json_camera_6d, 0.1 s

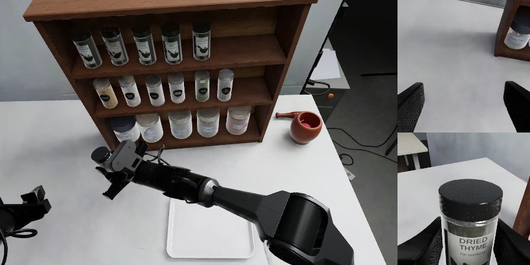R -241 79 623, -88 -14 45, 40 -74 55, 42. L -368 134 485, -21 -27 94, 96 -26 14, 74. Camera 778, -2 -58 -81
{"right": {"position": [-0.241, 0.079, 0.623], "rotation": [-0.254, -0.659, -0.708, 0.396, -0.739, 0.545], "gripper": 0.042}, "left": {"position": [-0.368, 0.134, 0.485], "rotation": [-0.200, -0.927, -0.317, 0.956, -0.255, 0.144], "gripper": 0.074}}

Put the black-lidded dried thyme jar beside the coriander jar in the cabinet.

{"right": {"position": [-0.191, 0.028, 0.603], "rotation": [-0.246, -0.680, -0.691, 0.505, -0.698, 0.508], "gripper": 0.000}, "left": {"position": [-0.368, 0.134, 0.485], "rotation": [-0.200, -0.927, -0.317, 0.956, -0.255, 0.144], "gripper": 0.074}}
